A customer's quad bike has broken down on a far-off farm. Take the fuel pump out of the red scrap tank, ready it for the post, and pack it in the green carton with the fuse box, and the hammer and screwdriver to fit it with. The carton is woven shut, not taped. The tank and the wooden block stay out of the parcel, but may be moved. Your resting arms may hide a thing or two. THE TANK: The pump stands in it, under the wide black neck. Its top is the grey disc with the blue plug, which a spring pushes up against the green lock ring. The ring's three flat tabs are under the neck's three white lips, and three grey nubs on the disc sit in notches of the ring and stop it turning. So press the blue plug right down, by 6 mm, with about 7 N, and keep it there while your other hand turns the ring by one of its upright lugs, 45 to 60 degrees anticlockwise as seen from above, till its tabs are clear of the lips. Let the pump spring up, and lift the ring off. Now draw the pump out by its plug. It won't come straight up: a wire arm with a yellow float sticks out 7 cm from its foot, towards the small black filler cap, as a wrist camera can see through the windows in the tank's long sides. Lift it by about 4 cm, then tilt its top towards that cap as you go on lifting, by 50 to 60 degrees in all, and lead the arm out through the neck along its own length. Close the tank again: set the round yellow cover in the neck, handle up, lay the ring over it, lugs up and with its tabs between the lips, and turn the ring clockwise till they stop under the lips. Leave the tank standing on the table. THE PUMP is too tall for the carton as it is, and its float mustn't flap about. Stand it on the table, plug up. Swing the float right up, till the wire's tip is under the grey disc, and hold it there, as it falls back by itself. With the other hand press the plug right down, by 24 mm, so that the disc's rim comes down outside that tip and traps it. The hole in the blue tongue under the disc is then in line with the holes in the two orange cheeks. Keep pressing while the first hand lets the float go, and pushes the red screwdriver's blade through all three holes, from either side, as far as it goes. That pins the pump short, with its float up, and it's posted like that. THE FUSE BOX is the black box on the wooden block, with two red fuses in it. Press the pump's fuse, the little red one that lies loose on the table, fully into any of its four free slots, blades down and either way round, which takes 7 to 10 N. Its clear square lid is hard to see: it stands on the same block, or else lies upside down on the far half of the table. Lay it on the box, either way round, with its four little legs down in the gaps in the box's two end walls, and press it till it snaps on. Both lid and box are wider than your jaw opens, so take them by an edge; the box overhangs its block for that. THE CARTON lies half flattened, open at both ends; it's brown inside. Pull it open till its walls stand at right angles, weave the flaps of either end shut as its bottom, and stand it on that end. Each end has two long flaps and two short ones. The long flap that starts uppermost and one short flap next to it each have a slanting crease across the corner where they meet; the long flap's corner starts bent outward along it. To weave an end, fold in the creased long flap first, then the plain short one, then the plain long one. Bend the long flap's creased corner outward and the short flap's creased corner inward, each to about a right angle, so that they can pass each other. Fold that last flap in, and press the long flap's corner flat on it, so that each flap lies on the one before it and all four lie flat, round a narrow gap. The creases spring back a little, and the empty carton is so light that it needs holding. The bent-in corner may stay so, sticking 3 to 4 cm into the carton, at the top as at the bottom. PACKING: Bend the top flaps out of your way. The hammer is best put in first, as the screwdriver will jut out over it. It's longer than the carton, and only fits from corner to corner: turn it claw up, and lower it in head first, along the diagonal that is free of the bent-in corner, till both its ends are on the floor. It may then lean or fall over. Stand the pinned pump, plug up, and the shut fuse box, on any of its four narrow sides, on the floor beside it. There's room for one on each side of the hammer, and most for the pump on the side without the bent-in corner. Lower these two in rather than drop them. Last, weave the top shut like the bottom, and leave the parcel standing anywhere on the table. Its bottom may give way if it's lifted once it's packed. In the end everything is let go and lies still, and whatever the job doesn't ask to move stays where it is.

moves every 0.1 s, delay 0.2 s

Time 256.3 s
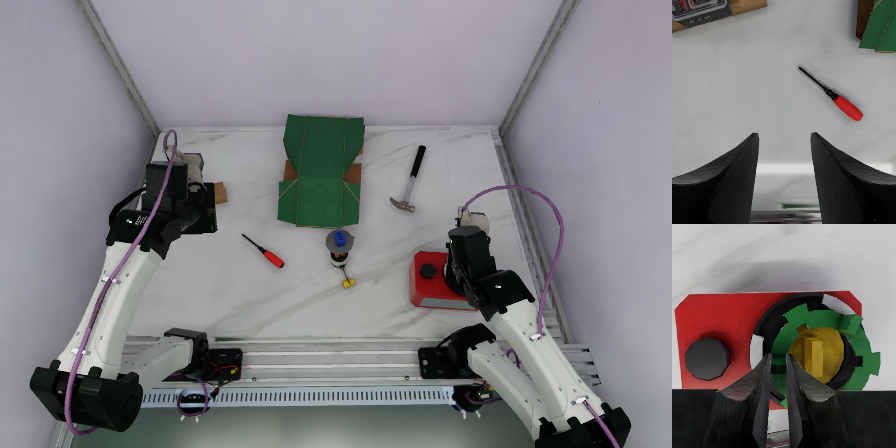C559 R571710346516569571599492486013 L427683363501570572600499499043

R501492501
R501496500
R501497500
R501500500
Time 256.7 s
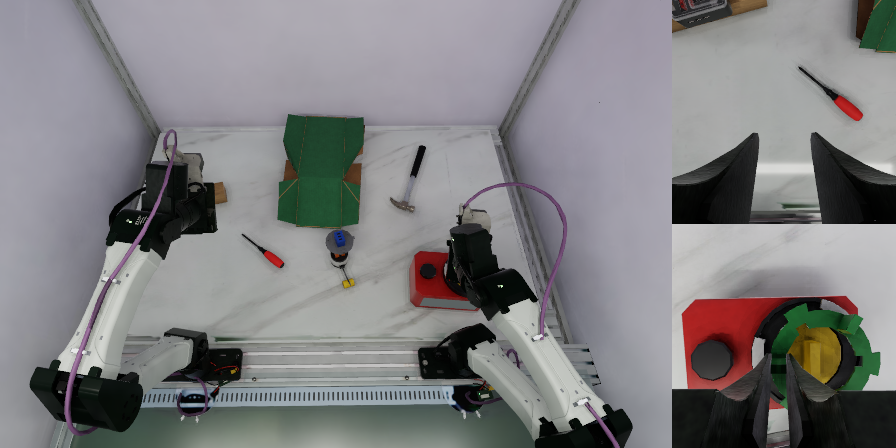C559 R571708347516568572599492486013 L427683363501570572600499499043

R501504500
R501507499
R501511499
R502515499
R502516499
R501514499
R501513500
R501513500
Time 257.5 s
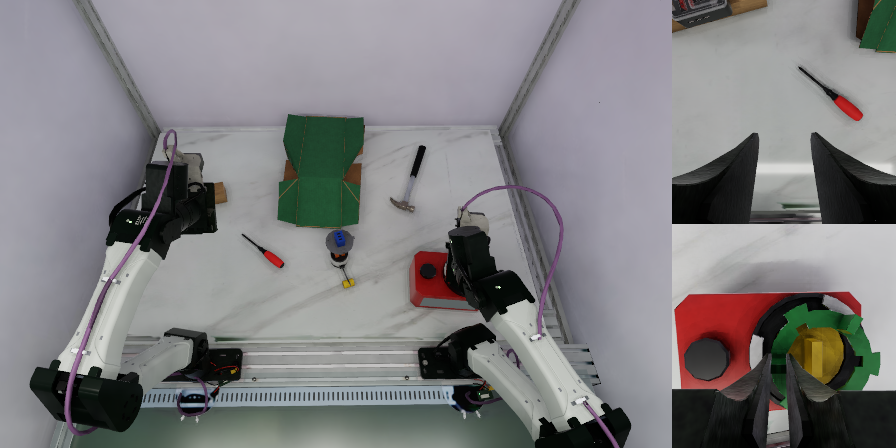C559 R571710346516569571599491487013 L427683363501570572600499499043

R501513500
R501513500
R501513500
R501511500
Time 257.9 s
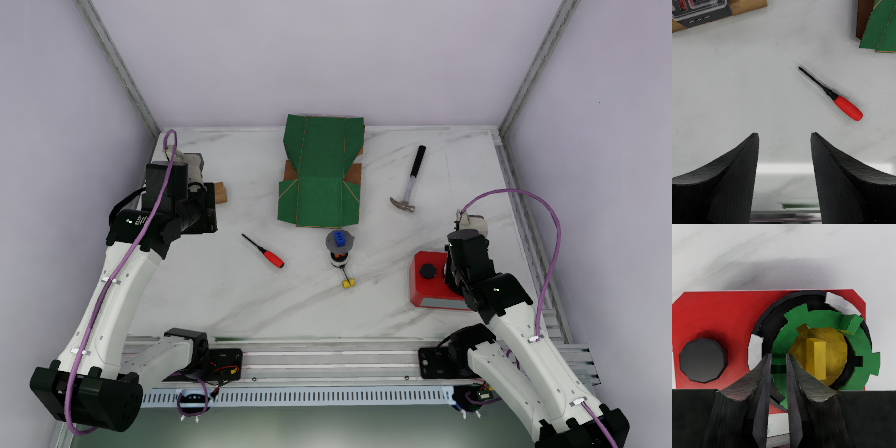C559 R571713346516569571599491487013 L427683363501570572600499499043

R500508500
R500508500
R500508499
R501508499
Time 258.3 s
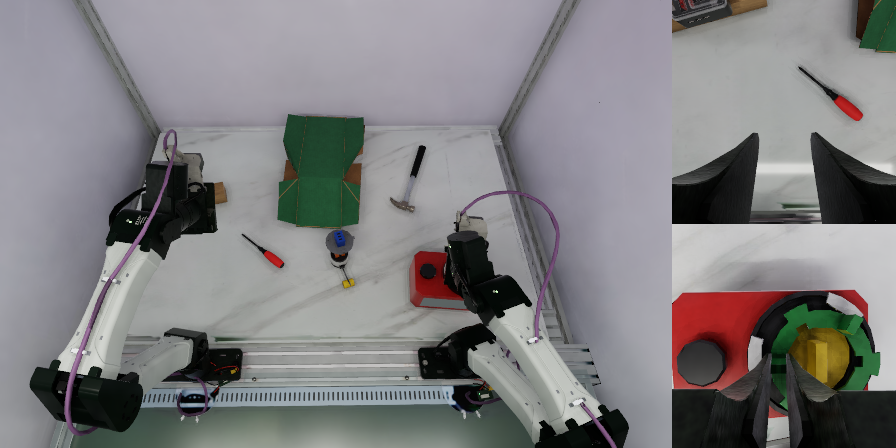C559 R571713346516568572599491487013 L427683363501570572600499499043

R501508499
R501509499
R501509499
R501508499
R501508499
R501509499
R501509499
R501509499
R501509499
R501508499
R501508498
R501508496497500499490
